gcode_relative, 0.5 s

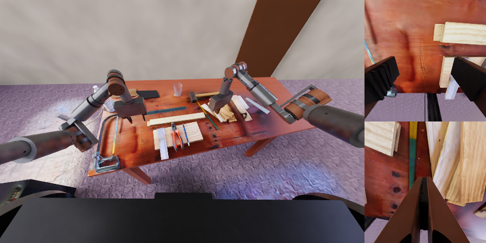R 687 -229 81, 0 0 -100, 54 -84 0, 0. L 581 274 127, 0 -1 -100, 23 -97 1, 72. Base. Head 0 53. Camera 155 -1 678, 60 1 -80, 1 -100 -1

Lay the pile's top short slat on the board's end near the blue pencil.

T1 G91 G1 X54.9 Y-58.4 Z8.1 A-0.3 B0.1 C17.0 S62.7
T2 G91 G1 X0.0 Y0.0 Z0.0 A0.0 B0.0 C0.0 S71.7
